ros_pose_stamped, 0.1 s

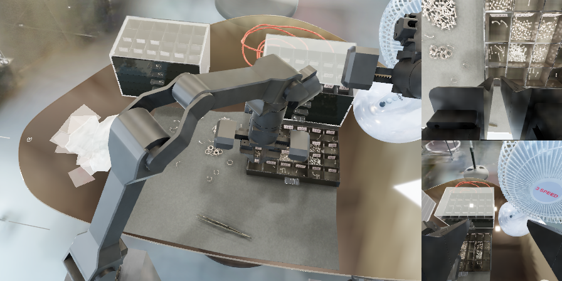R 356 -232 276, 77 0 -64, -1 -100 0, 85. L 289 -35 44, -3 3 -100, 0 -100 -3, 8. Camera -119 -1 702, 55 9 -83, 16 -99 0
right_pose: {position: {x: 0.3556, y: -0.2321, z: 0.2764}, orientation: {x: 0.905, y: -0.003, z: 0.425, w: 0.001}}
right_gripper: {position: 0.0851}
left_pose: {position: {x: 0.2890, y: -0.0347, z: 0.0436}, orientation: {x: -1.000, y: 0.000, z: 0.017, w: 0.015}}
left_gripper: {position: 0.0082}

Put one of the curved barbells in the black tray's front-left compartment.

left_pose: {position: {x: 0.2902, y: -0.0343, z: 0.0439}, orientation: {x: -1.000, y: -0.002, z: 0.016, w: 0.012}}
left_gripper: {position: 0.0046}
